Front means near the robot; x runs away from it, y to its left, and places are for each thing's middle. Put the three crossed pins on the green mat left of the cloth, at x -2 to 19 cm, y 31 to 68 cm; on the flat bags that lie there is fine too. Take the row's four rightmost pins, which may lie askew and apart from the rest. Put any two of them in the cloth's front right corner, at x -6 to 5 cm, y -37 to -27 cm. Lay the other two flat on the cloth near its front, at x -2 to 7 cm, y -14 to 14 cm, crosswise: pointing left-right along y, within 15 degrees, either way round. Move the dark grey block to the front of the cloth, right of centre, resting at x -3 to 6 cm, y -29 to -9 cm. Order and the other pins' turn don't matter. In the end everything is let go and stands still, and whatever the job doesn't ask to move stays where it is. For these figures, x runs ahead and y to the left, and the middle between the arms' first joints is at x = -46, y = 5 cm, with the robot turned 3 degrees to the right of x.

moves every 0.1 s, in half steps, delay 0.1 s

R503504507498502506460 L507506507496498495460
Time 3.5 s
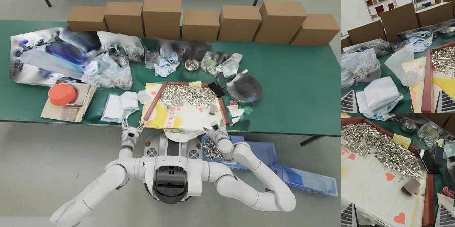C562 R569777381499567575589467530119e623741267 L439781391503534594594530486119e382724251

R503510514495506511460 L517510514491498489460
R507510519494508513465e509474501 L523508520490498486460
R504510519496506514489e511472498 L520502523492498487475
R502512511495504511495 L514498519496498492485
R505510511495506511500 L513498521496498492500
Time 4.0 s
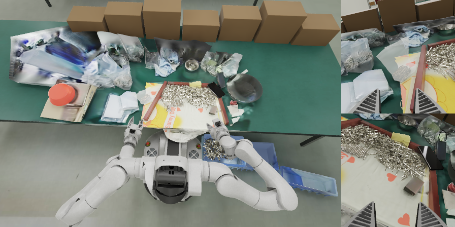C562 R570780385496569572594477527063e624738268 L443784394505541591597519486049e382731255

R504508515494506513500 L519506518492500487500
R502512516493506514500 L522504522492500487500
R501512517493506514500e508482510 L516504523492498487500
R500506514496504509500e507480507 L510500521496498492500
R502508511494504508500 L510500521494498494500e492520540
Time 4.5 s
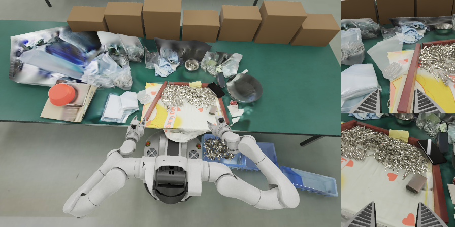C562 R571782389492572569597489523063e625736270 L448786398509548587599507486049e382740262

R503510514494506513500 L517508518489500491500e491520549
R504508519493506514500 L518506524492500490500
R502510518493506514500 L514504526492498490500
R501506517495506511500 L515504520491500492500
R500506514493504510500 L514502522493500493500
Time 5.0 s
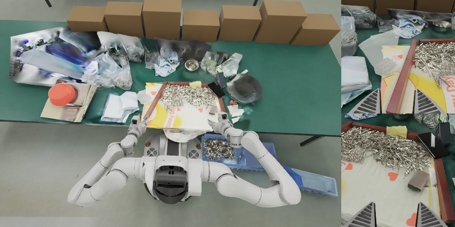C562 R572784392488575565598500518063e626734273 L453789402514555582599496487049e381745273

R502508518493504510500 L517506521491500492500
R504508519493506510500 L518506524490500493500
R501508520492506512500 L518504524490500493500
R502508518492506512500 L517502526493500493500
R502506518493504510500 L517502526493500493500
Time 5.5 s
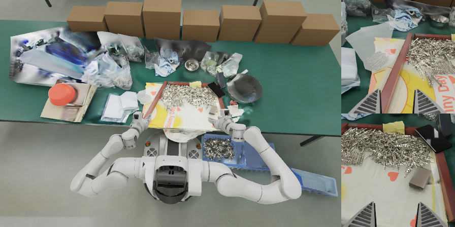C562 R573787396484578560599510513063e627731277 L459792406518561577598487487049e380746287

R502508518494504508500 L518504524490500493500e480462562
R502508518493506507500 L515502527491500496500e477446567
R501508520492506509500 L511504527492500497500
R506508521492504509500 L514502526491500496500
R502506518493504507500 L513504523491500496500e488444554
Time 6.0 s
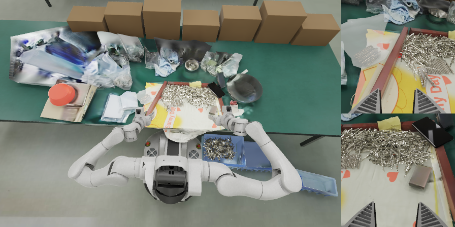C562 R575789401481581556598518508063e628728283 L465795410523568569597479488049e377740301

R503508517492504504500 L510498528494500498500e488436557
R502510518492504504500e502496530 L512504525493500500500
R504510519492506504500e501496532 L514500529493500500500
R507494529495506504500 L514494533494500498500e504466558
R508502524495506504500 L510490536494500498500
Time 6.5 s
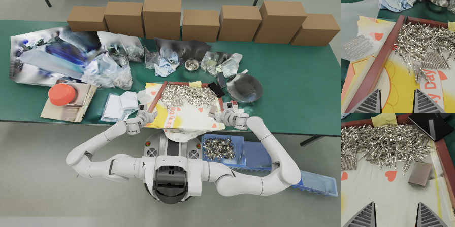C562 R576791405479584551597523502063e628727290 L470799413525574562597476489049e377731315

R504508522492504504500 L511492534493500500500
R501508517492504504500 L512492529496500499500e507468550
R509478540500504500500 L507480541499498502500
R512468551501504498500 L513496531493500503500
R508472549501506498500 L512480544496498502500
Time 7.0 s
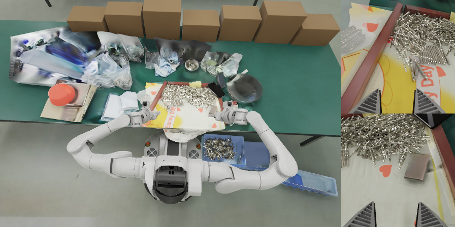C562 R576799406479588543597525496063e628728297 L474803416526580554596475490049e379724327

R509470552501506498500 L512478547496498502500
R511466555501506498500e490528554 L514476548498498503500
R510466557502506501500e484542557 L518476546499498502500
R497476544501504503500 L517474543500500500500
R499492531497504501500 L518492531496500502500
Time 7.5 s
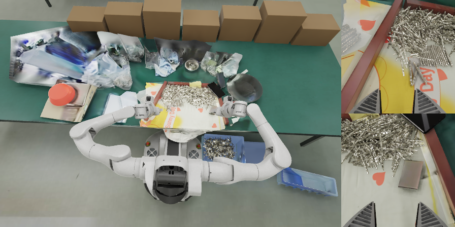C562 R579798414482590539596524489063e626734310 L478802423524584549597477493049e385713343

R501502524495506497500 L518508519491500506500
R501504524495506497500e498480535 L521492533494500506500
R505492535498506496500 L522488539495500504500
R509486540498508496500 L523498530494500506500
R508488539498508496500 L522506522491500506500e548464547
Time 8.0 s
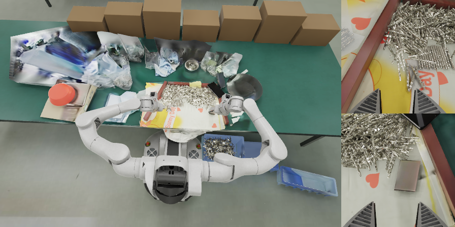C562 R580805416487594531597519483063e624733318 L482808426519590540598482495049e393707355

R507476541502506497500 L518494524
R505482535502506497500 L518496524497500505500
R506498531498506496500 L519514515491500506500e549474538
R507500533496506495500 L523512520491500506500
R504494537497508493500 L523504523493500507500
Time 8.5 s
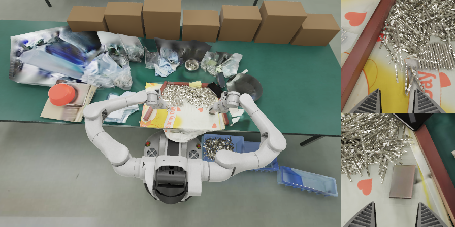C562 R582808421493596527596514478063e623727326 L486810431515593534599486497049e404700364

R503490536499508494500 L519512515493500507500
R503484538501506496500 L517512514493500507500e556470528
R502496526499504494500 L512512511493500507500e555464522
R500498522499504494500 L518496519498500503500
R501500520 L517502514498500503500
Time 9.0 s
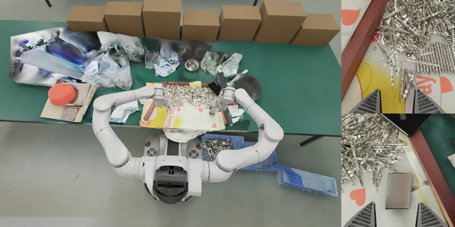C562 R583809426499597524596508473063e621722333 L490813434509596528600491498049e417695370

R502500518499504497500 L512510508495500504500e546478514
R502508511498504496500 L507512504494500506500e550470512
R499504512498504496500 L512496515
R501504510 L512500511499500502500
R501500513499504497500 L508508503496500502500e539484507
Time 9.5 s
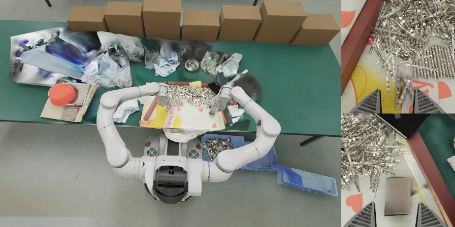C562 R583811429502597523595505470063e619719337 L492815436506597525600494499049e426692373

R502504508e496474514 L506508502495500504500e542480506
R499500509e496470514 L509494511
R498488521503502499500 L507500507499500502500
R497494515 L503506502
R500502507498502499500 L504508501496500502500e528490502
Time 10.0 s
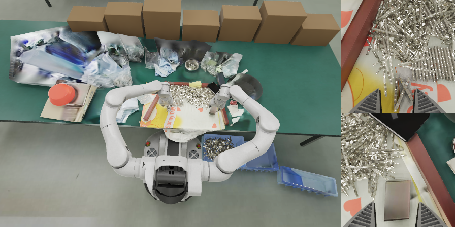C562 R583812430504598522595503469063e617715340 L493816437504597523600496499049e432690374

R501504503e494474513 L503508499e529488503
R502504501e495468511 L508496506
R497484519503502499500 L505498503499500502500
R498492513 L503504502
R502502504499502497500 L502506501
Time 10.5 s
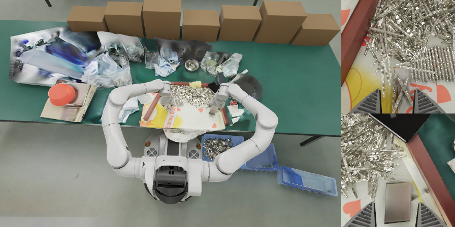C562 R583813431505598520595502468063e616711342 L494817438503598521600497500049e437689374

R503504502e493476510 L503506499497500501500
R502506501e492470512 L503506499496498502500
R498488518503502499500 L503506499
R498492513 L506504499
R501502506498502499500 L506504499
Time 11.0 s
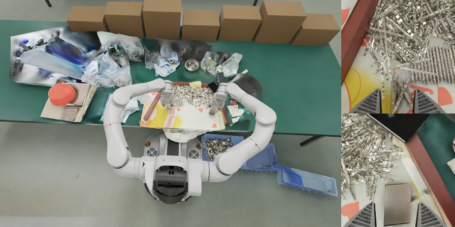C562 R584814432506598520594501467063e615707344 L494818438501598520600499501049e440690375

R503504502e492482509 L506502499499500502500e517498499
R501504498e496482507 Le514496500
R496490509
R498494506
hold
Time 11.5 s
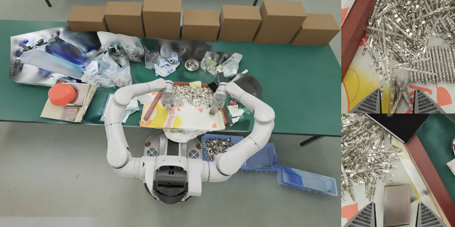C562 R584814432507598519594500466063e614706345 L495818438500598519600500501049e442690375

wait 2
L499504502
L501508503
L502512501
L498510499
L497510501
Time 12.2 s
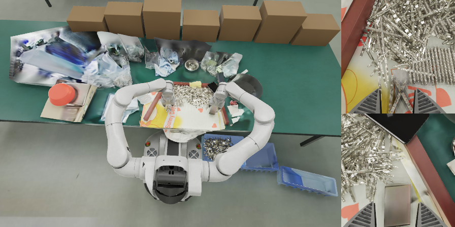C562 R584814432507598519594500466063e614706345 L495819439501598519600499501049e442690375

L498512503
L499514502
L499514502
L499514502
L499514502
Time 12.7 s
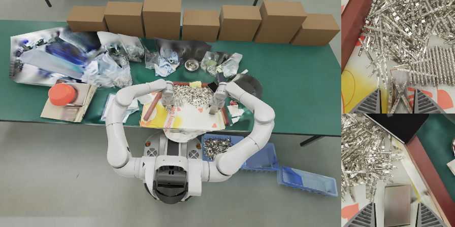C562 R584814432507598519594500466063e614706345 L496822439501598519600499501049e443692375

L499510502
L499510502
L499512502
L499514502
L497510501
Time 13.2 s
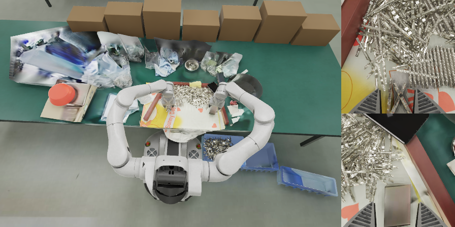C562 R584814432507598519594500466063e614706345 L496824440501598519600499501049e444693376

L498510499
L497510498
L497510498
L498508496
L498510496
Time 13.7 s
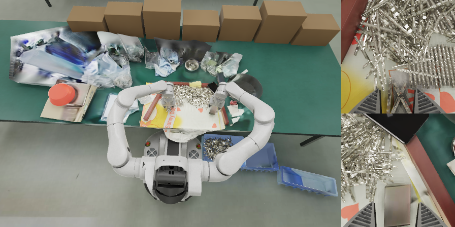C562 R584814432507598519594500466063e614706345 L496825439501598519600499501049e444694376

L497508493
L497508491
L496506492
L494504494
L494506494
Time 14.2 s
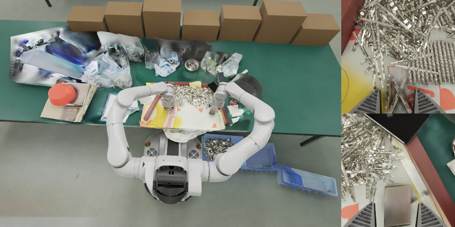C562 R584814432507598519594500466063e614706345 L496826438501598520600499501049e443694376

L496506495
L496504495
L495504497
L496506495
L496506495
L495504497
L495504497
L496506495499500502495
L496506495499500502495
L496504495497502501492
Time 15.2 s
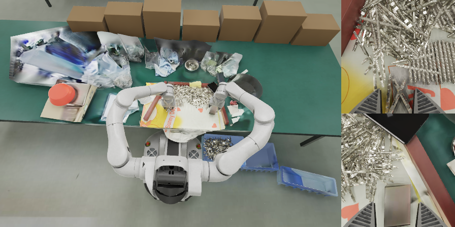C562 R584814432507598519594500466063e614706345 L496826438501598520600499501046e443694376

L499504494498502499492
L501504496500500500492
L502504497500500500492
L502504497500500500492
L501504496500500500492
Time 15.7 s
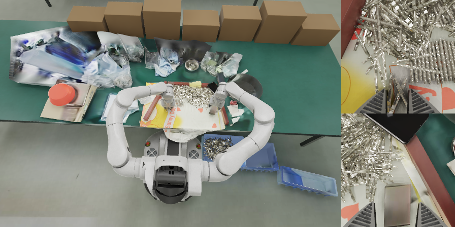C562 R584814432507598519594500466063e614706345 L495826437500598519600499500029e443694376

L499504497500500500492
L499504497498500499492
L499504497498500499492
L499504497500500500492
L499504497500500500494
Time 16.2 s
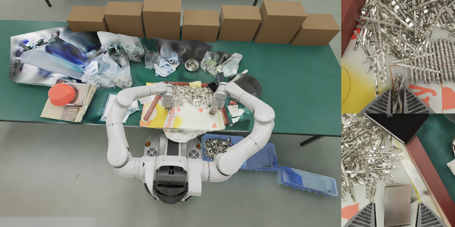C562 R584814432507598519594500466063e614706345 L495826437501598519600499500015e443694376

L499504497500500500495
L499504497500500500495
L501504498500500500495
L501504498500500500506
L502504497
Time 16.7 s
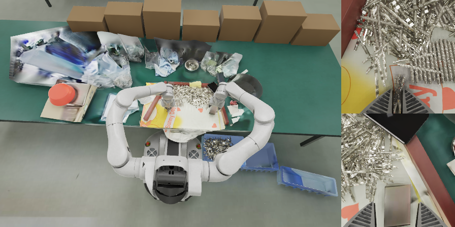C562 R584814432507598519594500466063e614706345 L495826437501598519600499501012e443694376

L502504497
L501504498
L501502498
L502504497
L502504497
L501504498
L501504498500500500514
L502502497500500500513
L499504497499500502508
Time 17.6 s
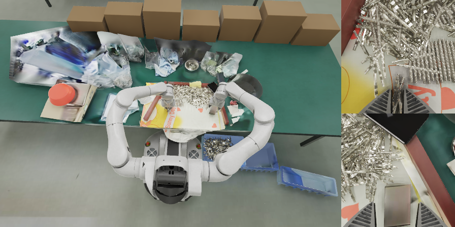C562 R584814432507598519594500466063e614706345 L496826437501598520600498501021e443694376

L494504498
L495504497
L495504497
L495504497
L495504497
L495504497
L495504497
L495504497
L495504497
L495504497
L495504497
L495504497
L495502497500500500495
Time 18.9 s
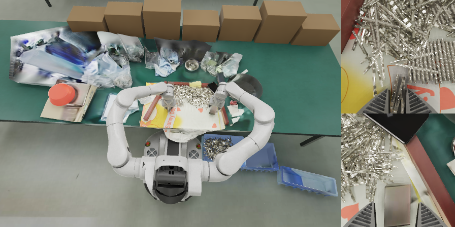C562 R584814432507598519594500466063e614706345 L496826437501598519600499501022e443694376

L495502497500500500495
L497492498500500500492
L499484497500500500492
L499446490500500500494
L501412481500500500495
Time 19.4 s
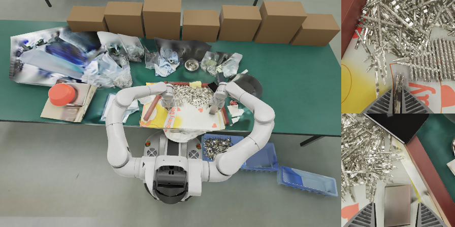C562 R584814432507598519594500466063e614706345 L495823435500598518600500500007e441691375

L502394482501500498495
L501394481
L501394481
L501396484507502497500
L500438493507502497500
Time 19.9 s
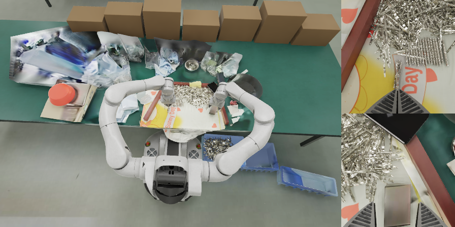C562 R584814432507598519594500466063e614706345 L495800429501598519600499500000e434679371

L499474502
L501494503
hold
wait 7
L499516504500502500528
L501534510498502499528
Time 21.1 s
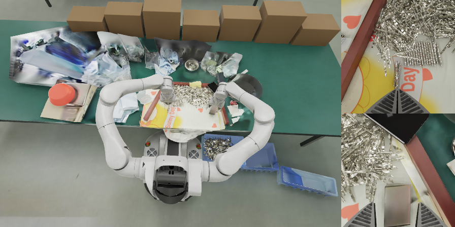C562 R584814432507598519594500466063e614706345 L495795429502598521600498499011e432676370

L501556517497504501517
L498572521499506502500e534534518
L500566514499506502500
L501554513499506502500
L501550513499506502500
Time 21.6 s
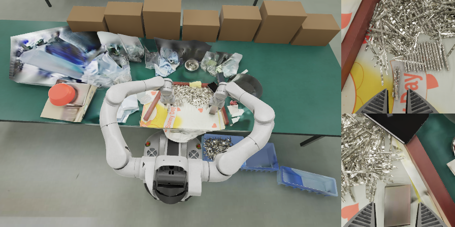C562 R584814432507598519594500466063e614706345 L496808434503598520600498496027e436682372

L499546509
L498538506499504502500
L497532505
L498522503
L498520503
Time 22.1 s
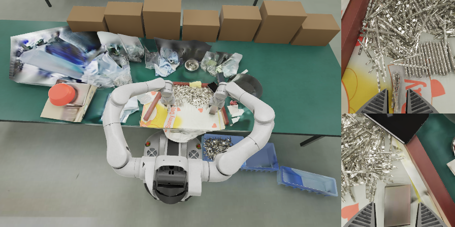C562 R584814432507598519594500466063e614706345 L496816436503598520600498494027e440687374

L498518503499504502500
L497518501
L497516501
L497516501
L496516502
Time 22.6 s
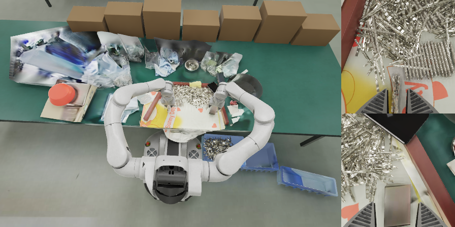C562 R584814432507598519594500466063e614706345 L496819437503598519600498493027e441689375

L496516502
L497512501
L498508499
L498506499
L497506498
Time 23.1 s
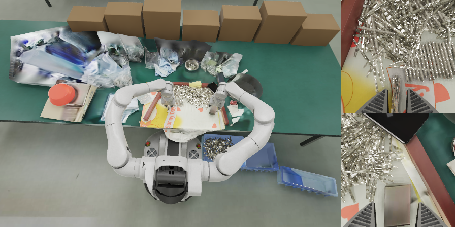C562 R584814432507598519594500466063e614706345 L496821438503598519600498492027e442691375

L497506498
L498504499
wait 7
L499504502
L498508503
L498510503
L499508502
L499508502
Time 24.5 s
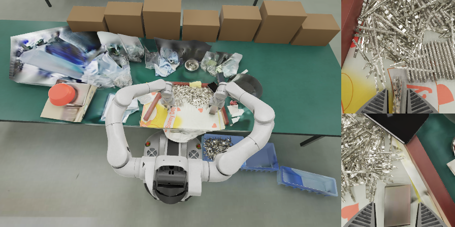C562 R584814432507598519594500466063e614706345 L496822438503598519600499492027e443692375

L501508503
L501510503
L499508502
L498508499
L499510497
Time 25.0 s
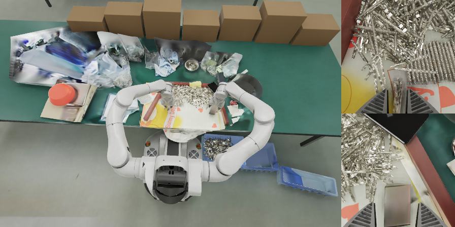C562 R584814432507598519594500466063e614706345 L496824439503598519600499492027e443693375

L501508496
L502506494
L500506493
L497506493
L498504492
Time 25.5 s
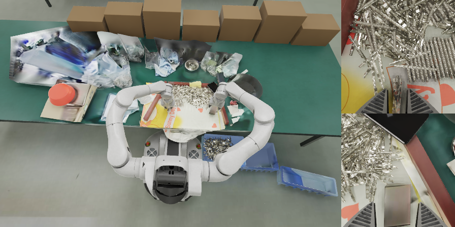C562 R584814432507598519594500466063e614706345 L496826437503598519600499492027e443693376

L498502492
L496500495
L496500495
L498502496
L497502498
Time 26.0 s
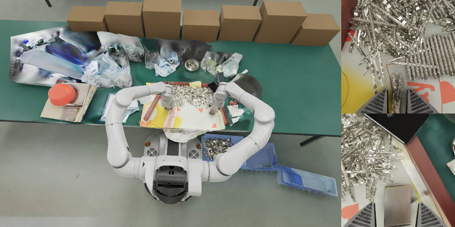C562 R584814432507598519594500466063e614706345 L496826437503598519600498492027e442693376

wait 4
L497500498499500502495
L497500498499500502495
L499500497500500500492
L499500497500500500492
L499500497500500500492
L504500498498500499494
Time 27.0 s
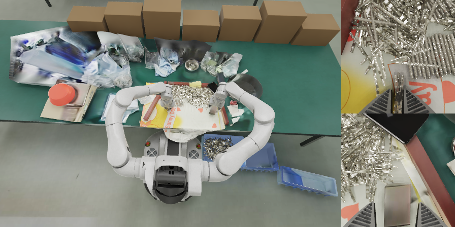C562 R584814432507598519594500466063e614706345 L495826436502598519600499491013e442693376

L501500498498500499495
L501500498500498500495
L501500498500498500495
L501500498500500500495
L502500497498500499506
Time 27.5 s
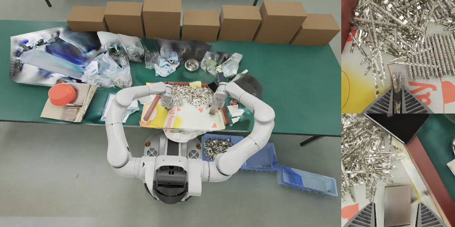C562 R584814432507598519594500466063e614706345 L495826437502598519600499492010e442693375

L502490497
L501480498
L501442488
L503408481
L504392483
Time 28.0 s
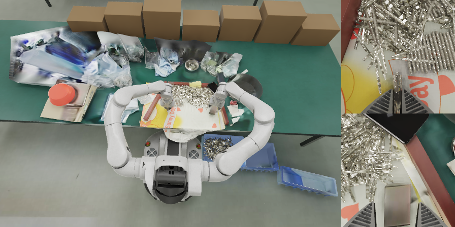C562 R584814432507598519594500466063e614706345 L495820434502598518600499491010e440689374

L501392484
L502392482
L502392482
L501432491
L501474498
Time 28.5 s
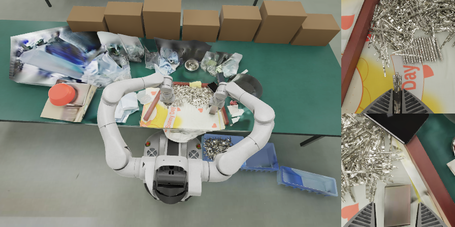C562 R584814432507598519594500466063e614706345 L495795429503598519600499492010e433675370

L502494497
L502494497
L502494497
L502496497
L504496498
L503494499
L503494499
L504496498
L503496499
L503494499
L503494499
L503496499
L503496499
L503494499
L503494499
L503496499
L503496499
L503494499
L503494499
L503496499
L503496499
L503494499
L503494499
L488500504500498500500e489500498
L448510513502492501500e467504495
L392528521503484502500e434512487
L346544522503478502500e406520478
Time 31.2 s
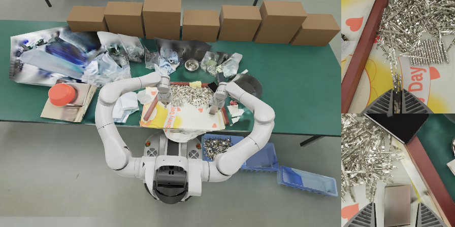C562 R584814432507598519594500466063e614706345 L488797431501598519600500495010e427675368

L319554509503476502500e388528466
L308566485502474501500e379534450
L315574460499472497500e380540439
L334574442498472496500e388544430
L364568433499476494500e403544426
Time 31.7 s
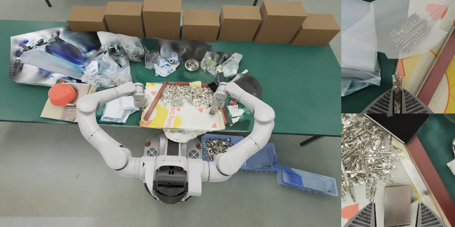C562 R584814432507598519594500466063e614706345 L442813428494598520599503515010e402683358

L398562429497480493500e421542428
L432546440499484494500e444534441
L462530460501490496500e466520461
L488510485e485508483
L501496503
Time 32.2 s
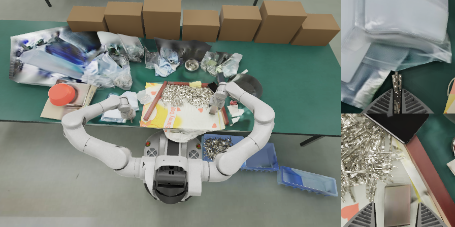C562 R584814432507598519594500466063e614706345 L422826414495598518596500527010e386691344

L502496504
L502496504
L502496504
L502496504
L502496504
L501496503
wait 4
L502498501500500500515
L500500500500500500515
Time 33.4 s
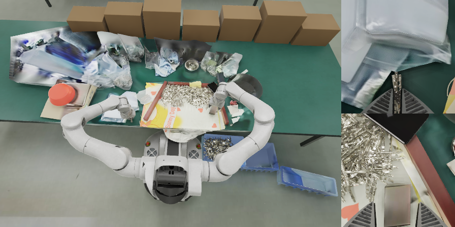C562 R584814432507598519594500466063e614706345 L422826414495598519596499528015e385691343

L500500500500500500509
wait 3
L500496500
L500492500
L500460493e499470490
L501430484e495456475
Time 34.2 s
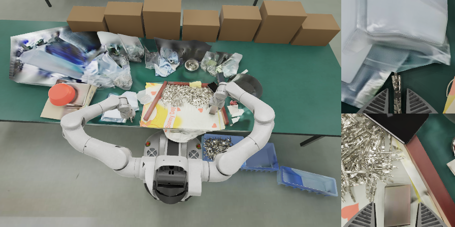C562 R584814432507598519594500466063e614706345 L421825413495598518596499528023e385690342

L505406496
L504408493
L502450489
L502484497e501488496
L502500494e507490504
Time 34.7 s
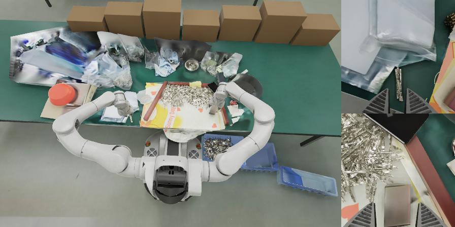C562 R584814432507598519594500466063e614706345 L421809410495598519596499528023e383683335

L503496502
hold
L502502497
L501502496
L501502496
L501502496
L501504496
L501504496
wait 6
R502522501e499508502
